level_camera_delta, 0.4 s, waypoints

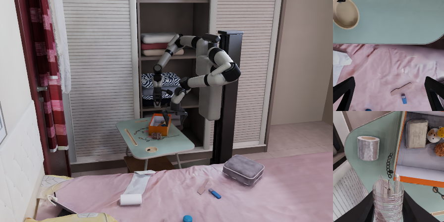R -66 706 2091, -1 100 5, 0 5 -100, 32. L 47 673 1623, -3 100 -4, 93 4 36, 89. Camera 851, 0 34 94, 100 0 0

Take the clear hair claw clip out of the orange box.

R457563557500502499468
